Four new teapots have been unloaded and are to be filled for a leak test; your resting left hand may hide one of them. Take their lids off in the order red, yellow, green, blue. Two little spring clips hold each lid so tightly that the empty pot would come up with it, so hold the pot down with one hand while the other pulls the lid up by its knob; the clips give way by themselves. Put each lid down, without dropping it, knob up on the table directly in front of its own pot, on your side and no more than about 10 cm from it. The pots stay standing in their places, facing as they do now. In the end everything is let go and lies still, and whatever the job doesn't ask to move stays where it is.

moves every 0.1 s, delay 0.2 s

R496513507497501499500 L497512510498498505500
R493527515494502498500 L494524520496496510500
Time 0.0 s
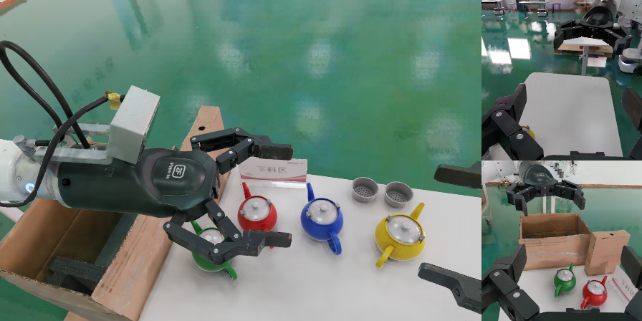C549 R532567282414514550550495587099e612563188 L509566290599509490490502401099e394565257

R487542522492503496493 L490536530495494515490
R484549527491504496493 L489541534494493516490
R482555530490505495487 L488547538494492517482
R481556531490505495490 L488551540494491518488e505480516
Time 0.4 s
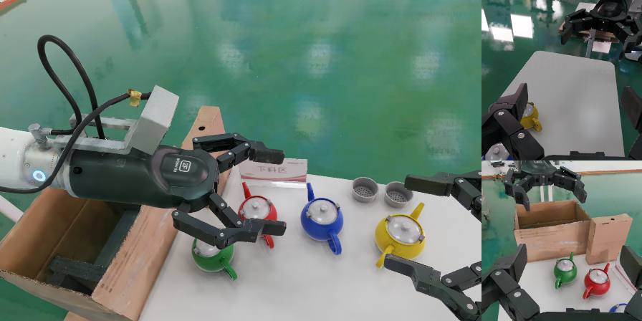C549 R527582290417523551553503585093e610566192 L506578301596526496498493400091e395560260

R480556531490505494486 L488552541494491519482e508479519
R480557531490506494491 L486552543494490519488
R480556531491507494487 L488551542494490519483
R478557530491508494491 L489553540494490520488
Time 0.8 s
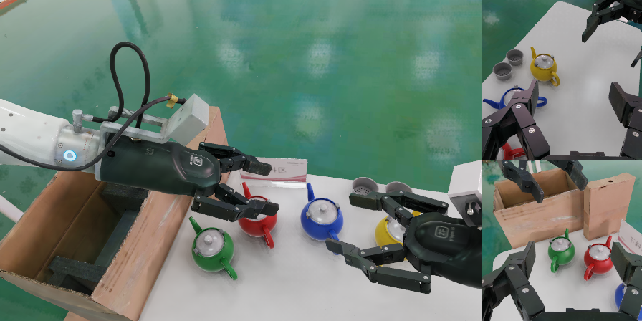C549 R520605303424537553561512579078e604571200 L501600317586551505514485402071e399554267

R478556529491508493486 L489553539495490520483
R477556529491508492491 L490553539496489519488
R477556528493510492486 L490553537497489519483
R476556527494511491491 L490553535498489519488
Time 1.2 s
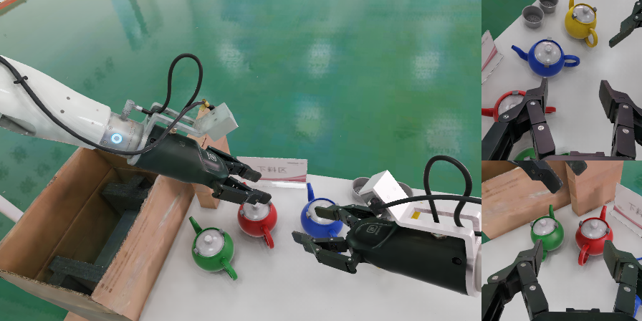C549 R513626313433550555570517569065e598575207 L496619331570571511532483407055e409550275

R475554522495511491494 L491550531499489517492
R474549521497511490500 L493547527500490516500
R478542515498511491500e458519514 L493540522500491514500
R479535510498510491500e455519509 L496534518501492513500
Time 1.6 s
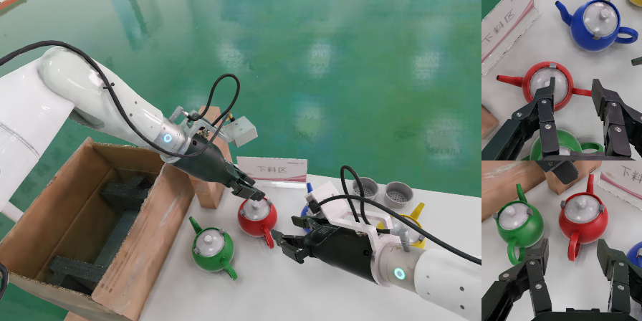C549 R504649323450563559583516554054e585581217 L492639344546587519551491415041e423549282

R490519506500505494500 L498518510501495507500
R495506501 L502505503
R504502501
R502501500
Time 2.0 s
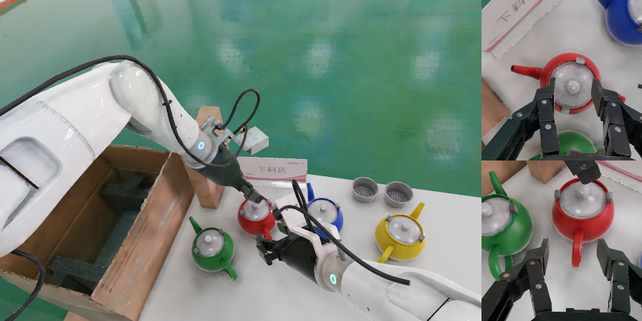C549 R498660327462568563589509544054e571587220 L490650350532592523560499420040e434550284

R502501500
hold
R502505500501501499500 L501504499
R502510500502502499500 L502509497
R499515501503503499500 L503514496
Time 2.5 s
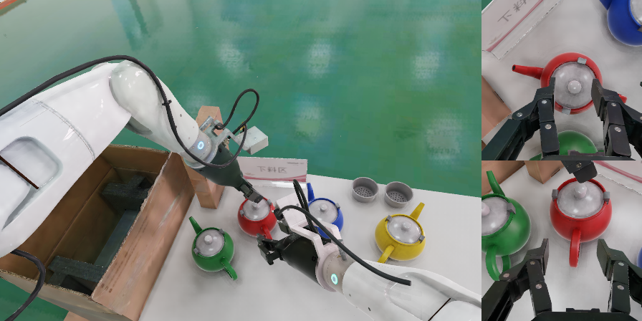C549 R499661328463568564590508543054e570588219 L490650350532592523560499420040e434551284

R498517504503503499500 L502517497501500500500
R496517504503502500500e491505496 L501517498
R497515506503502500500e493503499 L499517498
R497512504 L498512500501500500500
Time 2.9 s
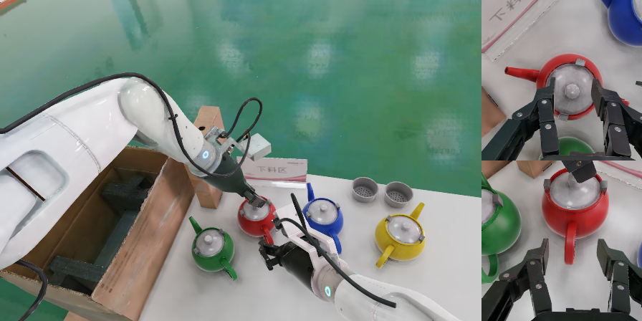C549 R498668329467566568592506539054e567592216 L492656349533591524560500420040e434554283

R496508502502501499500 L501509498
R497503501501501500460 L499504499500500500460
R498499502501499499460 L498502500500499500460
R500497503501499500460 L499500500500499500472
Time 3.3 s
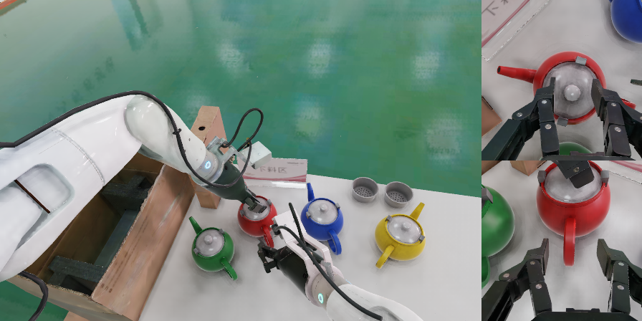C549 R498672329469565569592504538043e566592216 L491660349533591525560501420028e434556282

R499499501500500500477 L500500500500500500484
R500500500500500500489 L499500500500500500484
R500500500500500499489 L500500500500500500484
R500500500500500500489
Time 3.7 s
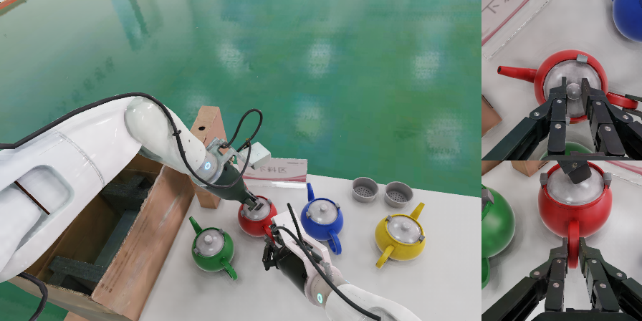C549 R498672330468564570592504538012e566592217 L491660349532591525560501420017e434557282

L500496500
L500492500
L499487501
L500485501
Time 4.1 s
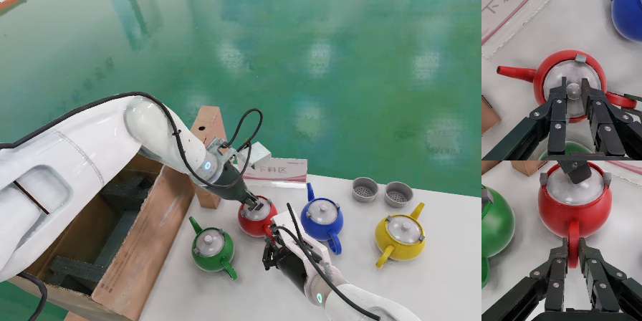C549 R498672330468564570592504538012e566591217 L491659349532591525560500420017e433556282

L501483502
L501484502
L498492501
L498497501
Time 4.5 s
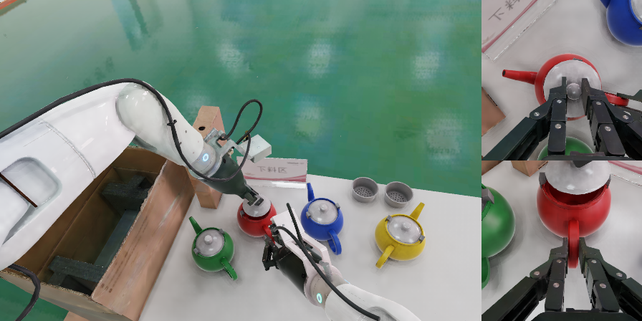C549 R498672330468564570592504538012e566591217 L492653349533591525560500420017e432554283

hold
hold
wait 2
R500500500500500500529 L492495491499505501490
R500500500500500500529 L485490481499509501490
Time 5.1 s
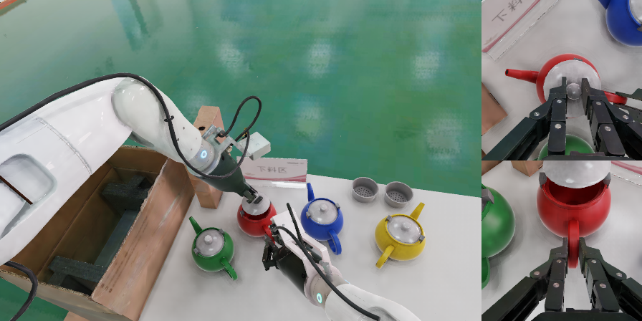C549 R498672330468564570592504538012e566591217 L491652349533591525560500420017e430553283

R501495499499499500524 L481490475498510500490
R502490497498498500507 L481493473498511499490
R503482496498497500500 L486500470498512499490
R503480494497497501500 L490505468498512500490
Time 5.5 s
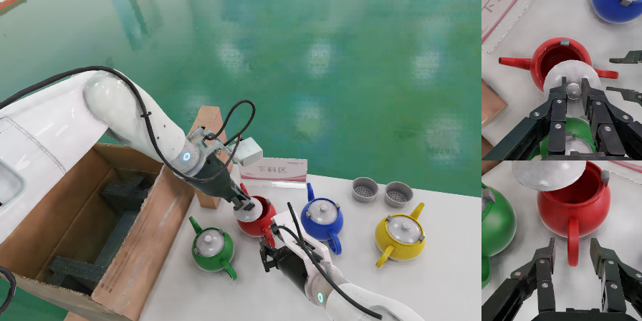C549 R498670329467565568592505539040e569589218 L485649340535592518547500412017e424552281

R515477493497495502500 L500514467498511500490
R527475493497494503500 L507521468499511499490
R535476494498495504500 L512532472500510498490
R530476493499496505500 L512538478500509499490
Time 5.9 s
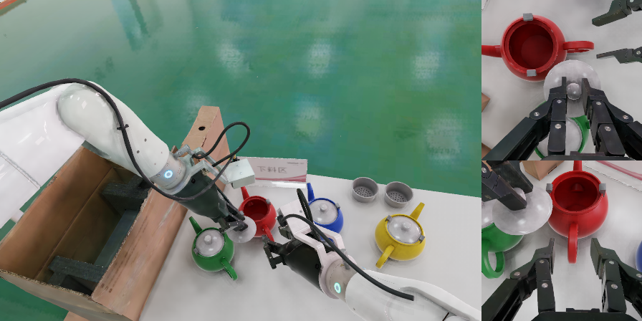C549 R504661326461567563589509545040e580581221 L484654328538592510531498405017e418555278

R525479493499497504500 L509542488502506500490
R521481495499497503500e526470500 L507543497503504499490
R513488496499498502500e515480500 L501535499
R510494499 L502523499
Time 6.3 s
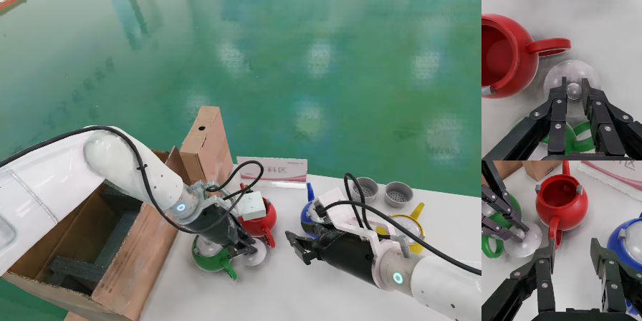C549 R513652323454565560585513551040e594569221 L486670323539591509520501402017e419562275

R503498499 L505512501
R502498499 L503509499
L503504500500500500524
L503502500500500500524
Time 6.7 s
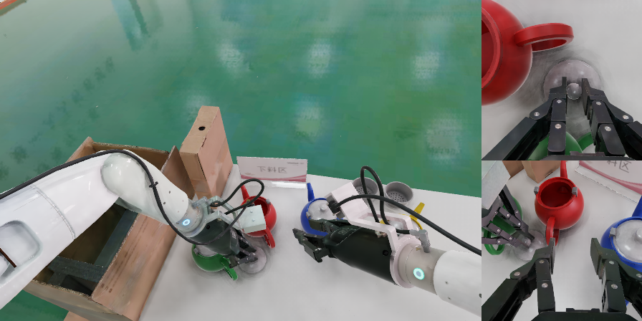C549 R516651323453565560585515550040e597565221 L486677323540591509521501402017e421566274

L502501500500500500520
L501500500500500500506
hold
hold
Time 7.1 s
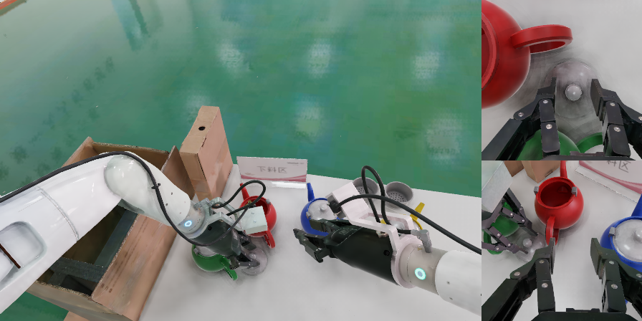C549 R516651323453565560585515550040e598565220 L487677323540591509520501402039e422567274

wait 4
R514501503 L500490500
R528502505499500498500 L500480500
R541502508497503498500 L512469490498499498500
R540500508498502497500 L525464477494497496500
R544501507497503497500 L546470478495495494505
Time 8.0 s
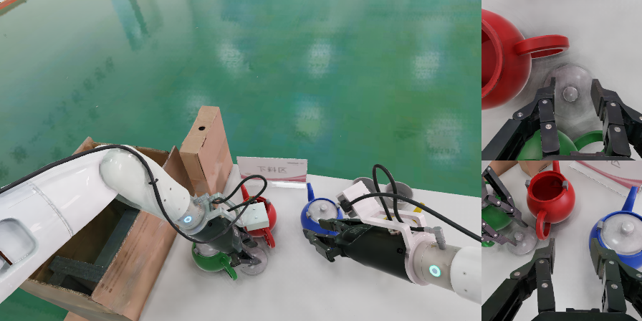C549 R525651324455567558585512551040e599563220 L489670321541591508522499402040e421565275

R545501507497502496500 L558478487497493494505
R547500507498502496500 L568486492499492493508
R546500507498503496500 L570489496500490493505
R546501506498503496500 L571493497501489493508
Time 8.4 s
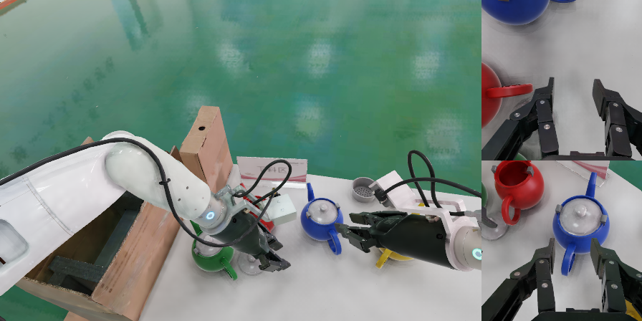C549 R544652326460572557586509549040e601560220 L511660314548588508533490406045e425565276

R545500506499503496500 L572494498502489492505
R544500504499503496500 L571495497503489492500
R542500504498503495500 L570495497504488493500
R537500504499503496500 L560496496505489493500
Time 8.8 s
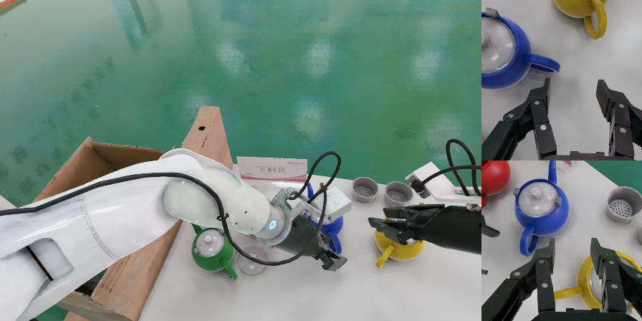C549 R562653328467575557588504546040e602557220 L538658314554582519550487414052e438571275

R532500504499502496500 L550496495505490494500
R518502501 L524500496503494497500
R505499502 L510498496
R498500500 Le498497503
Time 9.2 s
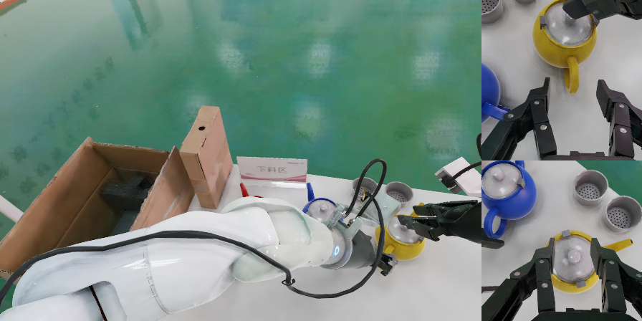C549 R575653329473578556590500543040e602555222 L558657312557576531560487421052e449578270

Le498496503
hold
hold
hold
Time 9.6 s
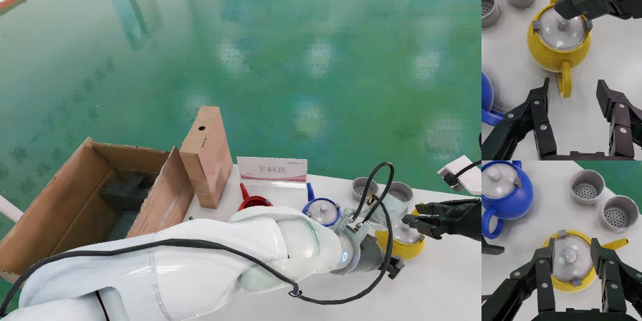C549 R575653328473578556590500544040e602555222 L558657312557576531560488421052e450578270

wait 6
R500505500 L501505502501499499500
R499510499501501500500 L502511503503498499500
R499515499 L502519503505497499500
R500517499501501498500 L505521502506496498500
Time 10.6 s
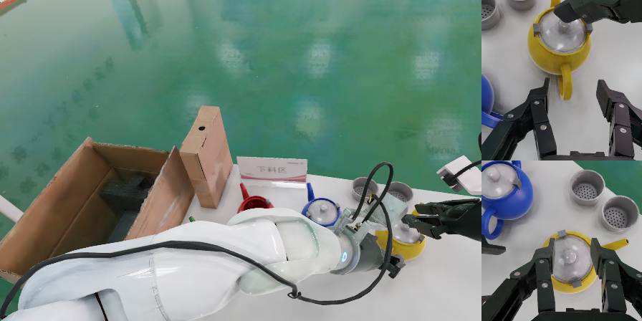C549 R574654329473578557590500543040e602556222 L558658313557575534562488422052e450581268

R500516500 L505521501505496499500
R499516499 L505519501505497499500e506512485
R502513500 L505511502504498498500e504507492
R500508501500501500500 L503510499503500500500
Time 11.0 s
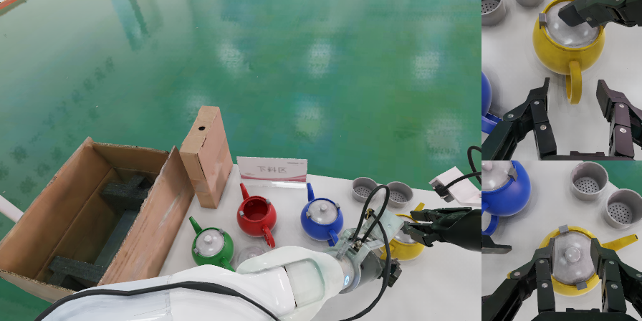C549 R575661328475578558591498542040e601559221 L560666315557570543566492425052e452587261

R499503500500501500461 L502505500501499500460
R500502500500500499461 L502502498500500500460
R501501499500500499473 L500501499500500500460
R502501499500500499484 L500501500500500500478
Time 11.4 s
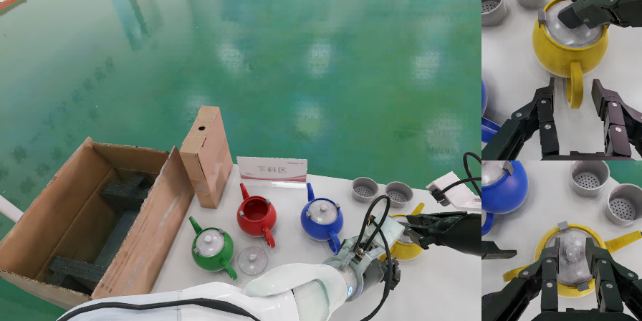C549 R574663329475578558591498541017e599561221 L560668314557569545566494426022e452589259

R502501499500500500484 L499501501500500500488
R502501499500500500484 L499501500500500500488
L499501500500500500488
R500497499
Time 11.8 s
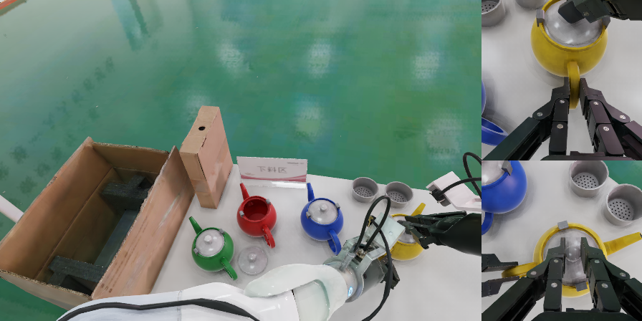C549 R575663329475578558591498541017e600561221 L560668314557569545566494425012e452589259

R500493499
R501488500
R500485500
R500483502
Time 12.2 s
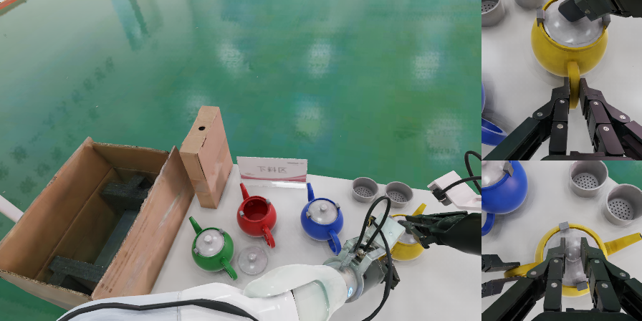C549 R575661328476578558591498541017e601560221 L561668314557569545566493425012e452589259

R501482504 L498502501e500495506
R502490502 L499501501e500495506
R501496501 L499501501
R500498501 L498501500
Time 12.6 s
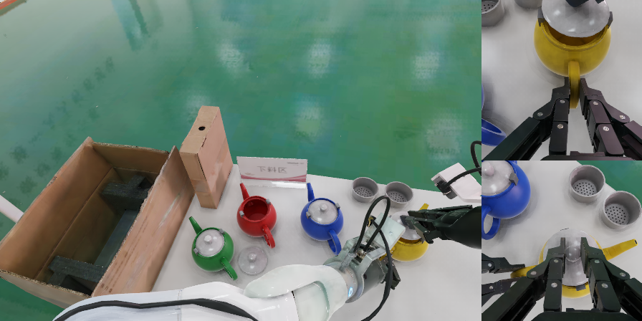C549 R575656328476578558591498541017e603557220 L561668314557569545566493425012e452588260

R500498501 L499501500
R501498502
R501498502
R500498502
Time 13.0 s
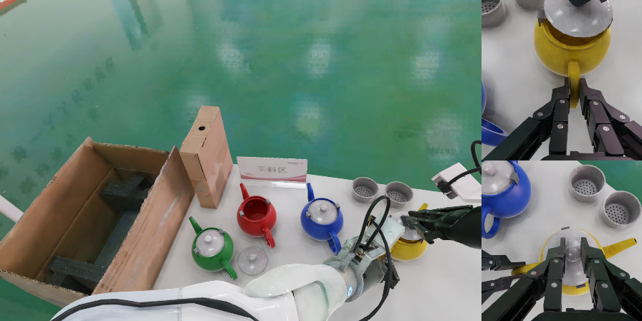C549 R575656328476578558591498541017e603556220 L560668314557569545566494425012e452588260

R499498501
R499498501
hold
hold
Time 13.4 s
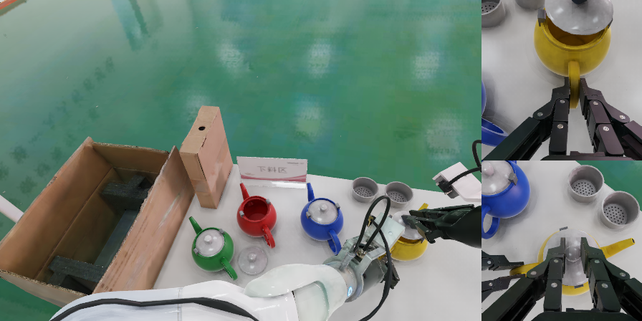C549 R575656328476578558591498541017e603556220 L560668314557569545566494425012e452588260

hold
hold
R504496485 L500501499500500500529
R509491469500499500490 L500501499500500500529
R515501452499498499490 L499495499500500501524
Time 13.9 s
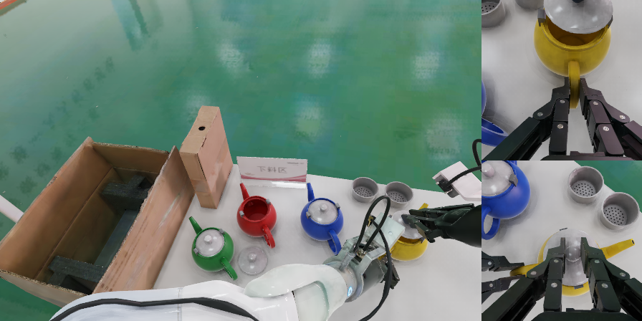C549 R574654327475577558591499541017e605556216 L560668314557569545566494425015e452587261

R514510443 L500488498499501501507
R500530450 L500480497498501501500e498484518
R490544461 L497477497497501502500
R474551480500501500490 L494483503497503502500
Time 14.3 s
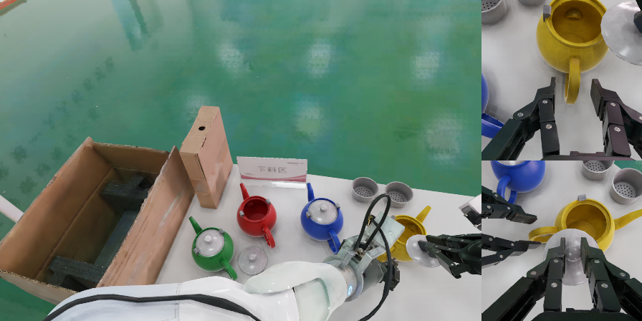C549 R577656310474578557590499543017e612555204 L559667313556571543566494426039e452586263

R469551495501502499490 L491492509497504502500
R477537502 L490498510498502501500
R492525500 L495498506
R503514501 L498500501499502500500
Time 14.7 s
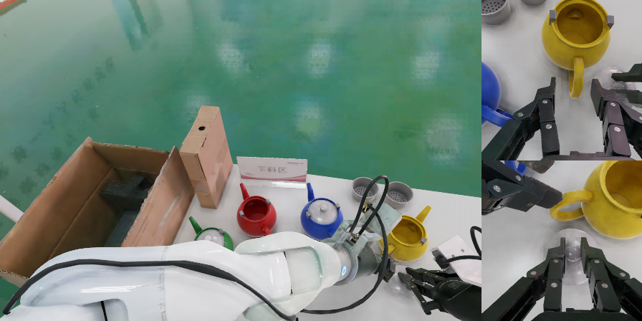C549 R566676303475578558591498542017e609564200 L555662316554575538564492424039e449578270

R499509500 L499500501e497493505
R500505500500500500524 L500497502
R501503500500500500524 L502497500
R501502499499501500521 L503498499
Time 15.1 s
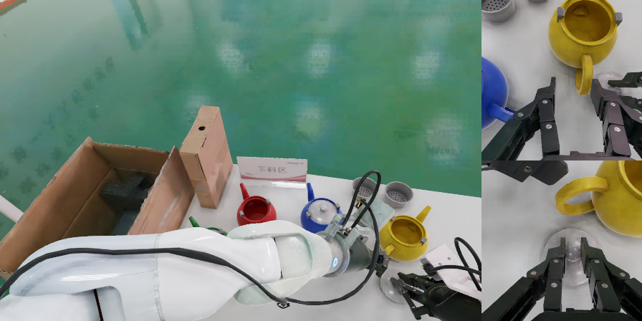C549 R567680304476577558591497542019e606568201 L554662316554575537563492423039e448576272

R500503498499501500506 L504498499
L503497499
L503498499
L502499499
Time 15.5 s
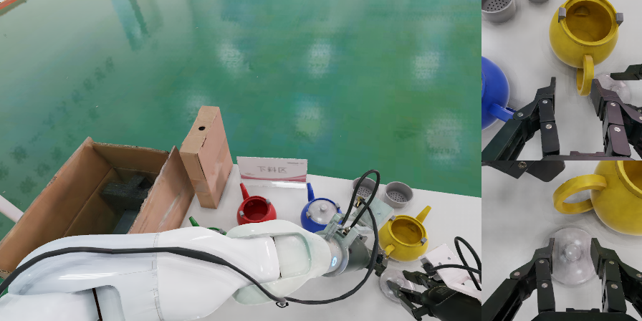C549 R567680304476578558591497541040e606568201 L554662316555575537563492423039e448576272

hold
hold
hold
hold
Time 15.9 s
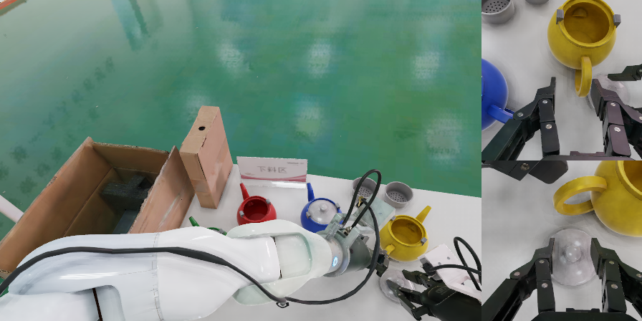C549 R567680304476578558591498541040e607567201 L554662316555575537563492423039e447574273

hold
R500490499 L487493503498504502500
R500480500 L473487506496508504500
R479474496501495503500 L455482515496508505500
R455476488500491507500 L445483514495508505500
R437482490499491509500 L436486514496508505500
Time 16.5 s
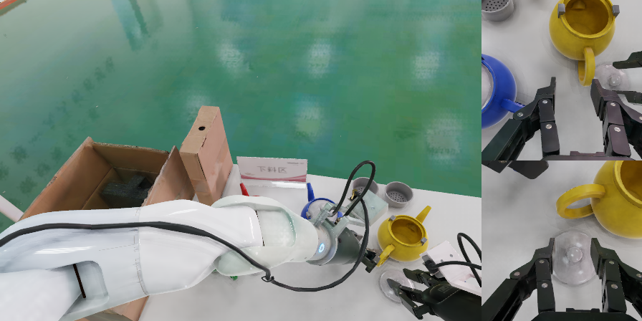C549 R564674303473577558590499543040e608565202 L545658317555579528554492416039e440566278

R434485497500491508500 L433486514496507505500
R430488503502490507507 L429491511497507506500
R430491504502490506507 L431491510497507505500
R429492505502491505508 L431493507498507505500
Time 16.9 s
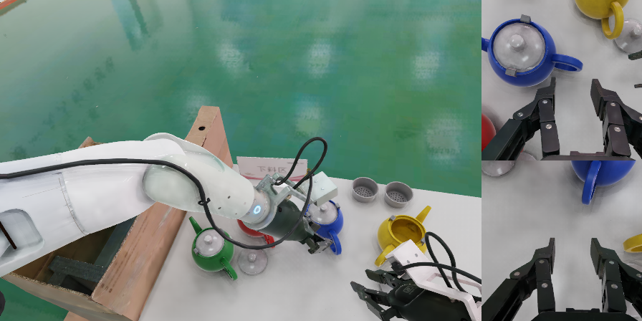C549 R537668301457573554583508555042e605566205 L519653322551584517542493410039e426555281

R431493505502492504505 L432493506499506505500
R431491508503492503506e473516522 L432495505500507505500
R430491508504492503500e470517522 L431495506500506504500
R430493506504494502500 L435495504500506504500
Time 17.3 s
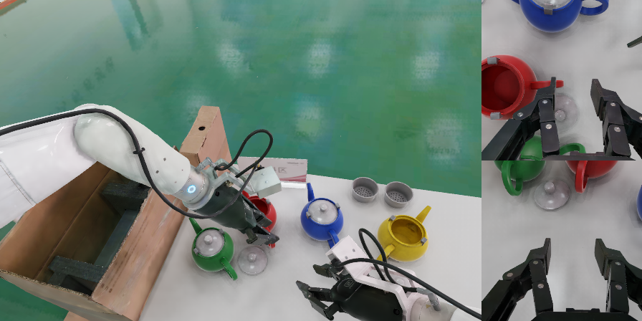C549 R509665303447568550576512564051e596572214 L492651325546588510531496405039e415549279

R431494505504495501500 L439495503501505504500
R442492504505494499500 L451496502501505503500
R455494502504496499500 L458497502501504503500
R478497501503498499500e484512499 L479497501
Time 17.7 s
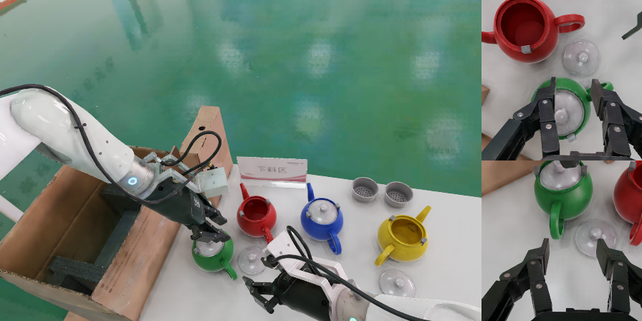C549 R485663306442565549571511569053e586577221 L470650327541591508523498403039e408547276

R491499499 L494497501
L501498501
L501498501
L501498501
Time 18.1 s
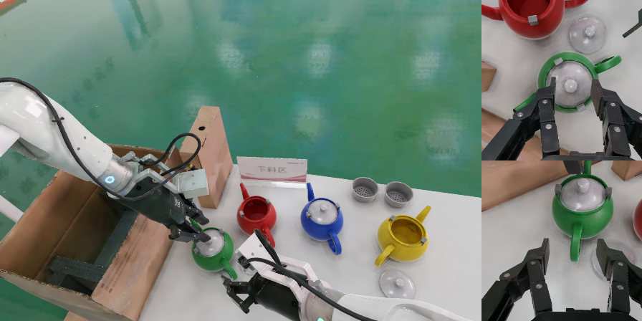C549 R477662307442564550570508571053e579581222 L461650328539592507520499402039e406546275

hold
hold
hold
R500505502501502499500 L500505500
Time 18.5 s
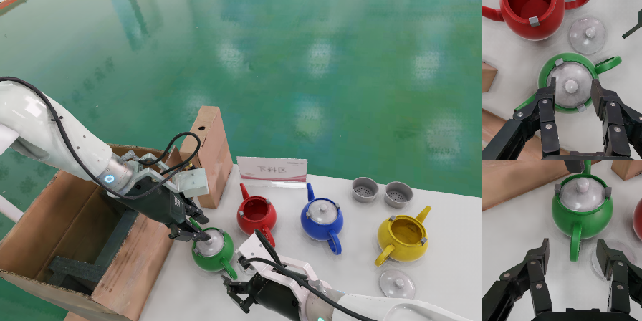C549 R477662307442564550570508571053e578583221 L462649328540591508520499402039e406546275

R499511504502504498500 L501510500
R496516503503505498500 L502516499501500500500
R495517504504505498500 L502518499
R496518504504505497500 L499518498
R496516505503505497500 L499517499
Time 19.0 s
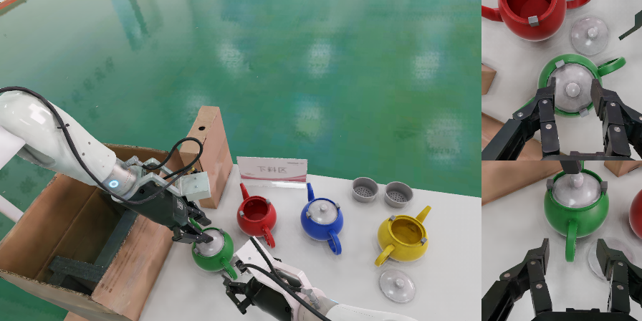C549 R476668309447564556575503566053e572589216 L462654328540591508520500402039e407548275

R496512504502504498500 L501513500
R497509502502503499500 L502509499
R498503501501501500460 L502504500501500500461
R499500500501500500460 L501502500501500500461
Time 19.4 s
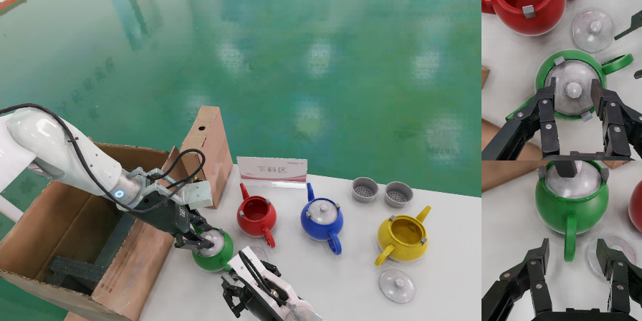C549 R475674310453563562579499562053e565595211 L462659328540591509520500402039e407551274

R500498502500500500460 L498502500500500500473
R500499501500500500477 L498502499500499500484
R499498501500500500490 L499502498500499500484
R499499501500500501490 L498502498500500501484
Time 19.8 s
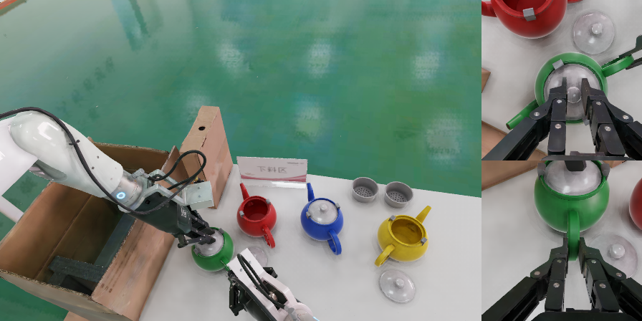C549 R475674310453563562579498562012e564595211 L463659328540591510521501402017e407551274

R500499501500500500489 L498502499
L498498499
R500500500 L498494499
L499488499
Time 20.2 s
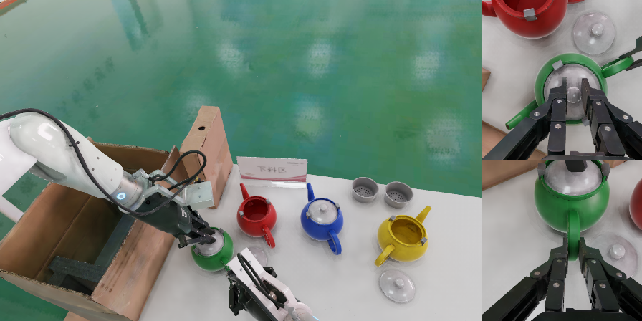C549 R475674310453563561579498562012e564595211 L462659328540591510521501402017e406551274

L499485500
R502502500 L501484499
R502503500 L501484501
R503503499 L501489501
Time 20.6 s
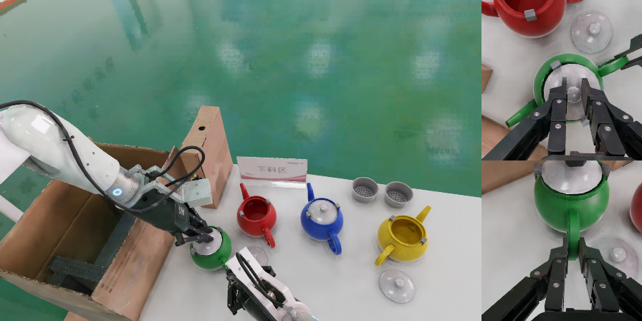C549 R474673311452563562579499562012e564595211 L462655327539591509521501402017e405549274

L501495502
L501498501
L501498501
L502498501
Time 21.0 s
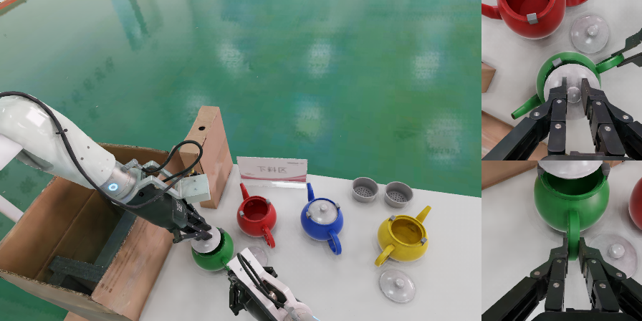C549 R475674310453563562579498562012e564595211 L462653327539591509520501402017e405547274

L502498501
L501498501
hold
hold
hold
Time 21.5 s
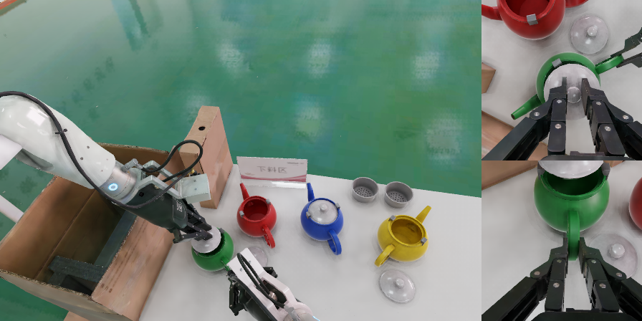C549 R475674310453563561579498562012e564595211 L462653327540591509521501402017e403547273

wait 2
R500500501501500501529 L494495486499501499490
R500500501501500501529 L488489472498501499490
R502497498499499500524 L480497458497500500490
R504494495497498500508 L478506451497501500490
R505484497497497501500 L480527456
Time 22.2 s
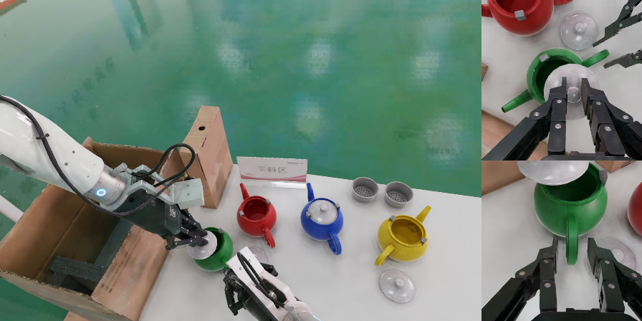C549 R475673311452562562578499562036e565594211 L460650320541591508519500402017e398546270

R506481495497496501500 L485542465500499500490
R507484499496496500500 L493552477502498500490
R508490504495496500500 L496555488502498501490
R507495506497498501500 L500541495
